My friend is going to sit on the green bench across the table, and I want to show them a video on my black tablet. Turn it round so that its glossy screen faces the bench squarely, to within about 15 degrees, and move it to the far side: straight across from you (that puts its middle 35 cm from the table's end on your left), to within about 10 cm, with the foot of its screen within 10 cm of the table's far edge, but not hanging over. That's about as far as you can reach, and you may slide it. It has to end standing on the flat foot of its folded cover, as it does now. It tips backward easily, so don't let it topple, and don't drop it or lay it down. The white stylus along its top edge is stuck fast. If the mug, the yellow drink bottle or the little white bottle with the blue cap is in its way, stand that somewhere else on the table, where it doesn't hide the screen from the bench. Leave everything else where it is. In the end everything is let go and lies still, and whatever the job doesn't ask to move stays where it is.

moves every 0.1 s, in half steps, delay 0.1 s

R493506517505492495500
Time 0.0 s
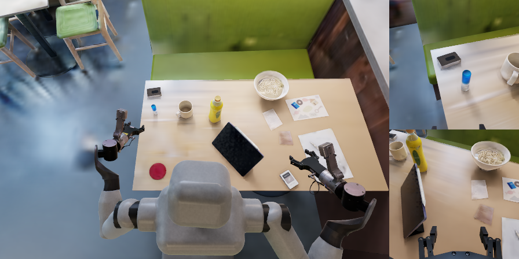C566 R608732321470559575593499537071e597726208 L419770374522561576596499473071e409753249

R485512533512484488500
R470524560521472480500e525490514
R459532582528462473500e539488526
R446542586529458471500
R443540593533458468500
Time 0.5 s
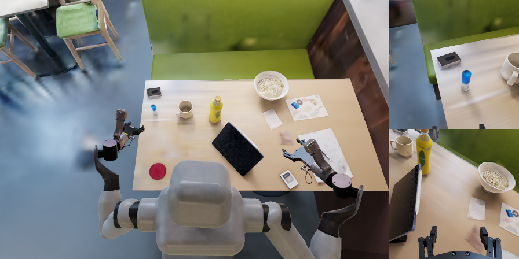C566 R602737335463551578579474555071e602726212 L419770374522561576596499473071e409753249

R439538592535456468500
R436536588537456467500
R437536582539456467500
R438536578539454465500
R443532569539454465500
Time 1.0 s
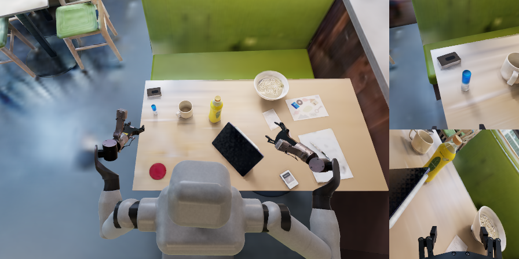C566 R587747358446538575539432562071e613727229 L419770374522561576596499473071e409753249

R443526560541454465500
R449518545541454465500
R453510534541452467500
R465500520539454469500
R471494509537454469500
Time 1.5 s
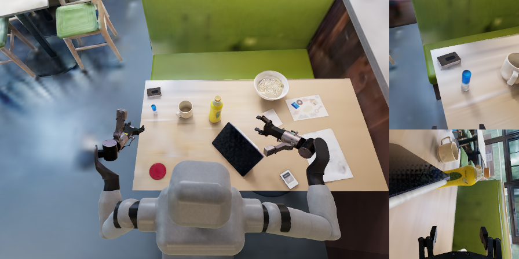C566 R572754369426534558483407533071e618728252 L419770374522561576596499473071e409753249

R479488497535454470500
R482484491534454472500
R485482484530454473500e560392544
R488492466528444465500e565368546
R490494453524436459500e546374557
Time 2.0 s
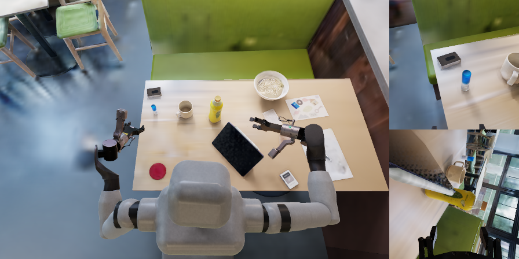C566 R567751367416540538456410496071e620722265 L419770374522561576596499473071e409753249

R493490446523430457500e529392562
R499488449517428455500e514400573
R500486455510428454500e500410583
R503486471502436453500e488418587
R502488486499446456500e479410589
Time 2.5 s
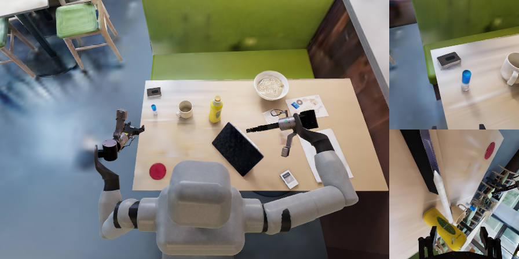C566 R565752356422562501442428462071e624703278 L419770374522561576596499473071e409753249

R496488501499464468500
R503492506498476476500
R503494506500490488500
R505496505501498494500
R500498500
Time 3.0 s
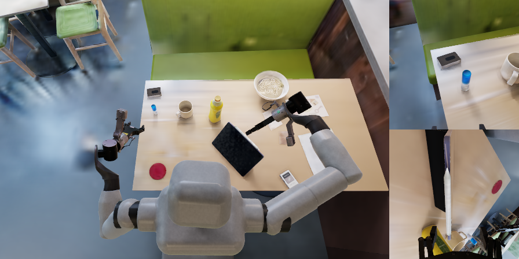C566 R565751355439577483439440449071e620687292 L419770374522561576596499473071e409753249

hold
hold
hold
R495514497498496498500
R492528491495494497500
R485550486490492491480
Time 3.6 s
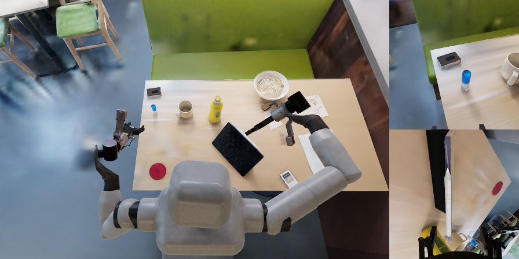C566 R564752355440577481439440449071e619687293 L419770374522561576596499473071e409753249

R481568481488488488480e473496541
R481566481486488490467e469490544
R487554486488490490477
R490538491493492493476
R492530491495494495486
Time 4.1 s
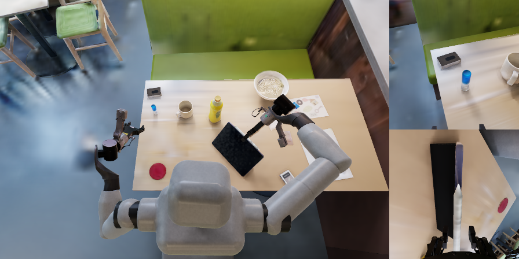C566 R559767351449580467439440449028e613687301 L419770374522561576596499473071e409753249

R497516496498498498472
R500508498498500500478e493488507
R502502500500500500490e495486505
R504502499500498498490
R502502500500500498490
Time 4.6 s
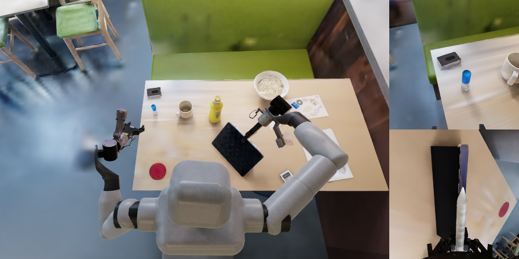C566 R559769350450579466439439449011e611686304 L419770374522561576596499473071e409753249

hold
hold
hold
hold
R502486500
R502470500
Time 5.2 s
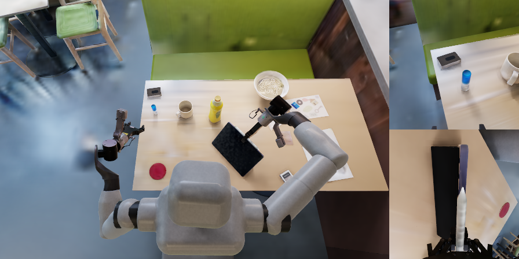C566 R559769350451580466438440449011e611685304 L419770374522561576596499473071e409753249

R498458502
R494456503e496458499
R492470501e494466501
R496484503
R494490501
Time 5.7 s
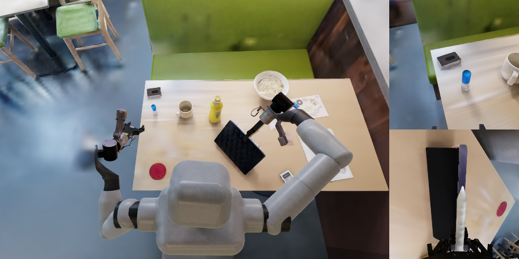C566 R560763350451580466438440449011e611680303 L419770374522561576596499473071e409753249

R494490501
R494492503
R494492501
R494492501
R496494501
hold
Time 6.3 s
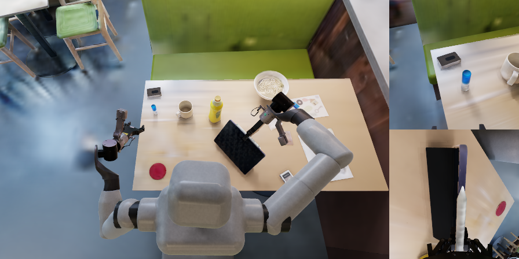C566 R559762350451580466438440449011e611680303 L419770374522561576596499473071e409753249

hold
hold
R484496501500502502490
R470492501499504504490
R444482504499508508490
R426478507499512508490e493492507
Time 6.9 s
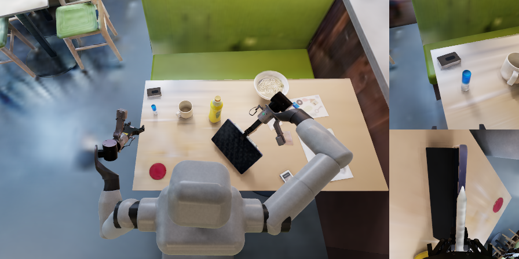C566 R555761351448579467438439451011e611680303 L419770374522561576596499473071e409753249

R412468505497514509490e490490510
R416466508499512504490
R415462511501514506490
R413462513501516504490
R424462521500520502490
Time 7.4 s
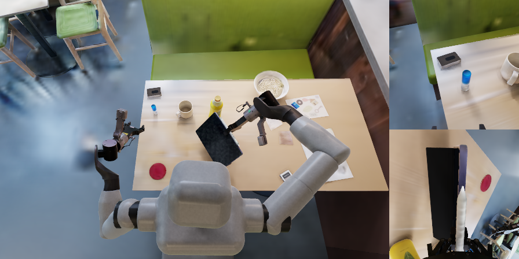C566 R530751354437574476435433463011e607676306 L419770374522561576596499473071e409753249

R430462528500522502490e468444514
R438464541502528500490e462436513
R444464550502532498490
R450466563502536498490
R450468574502540498490
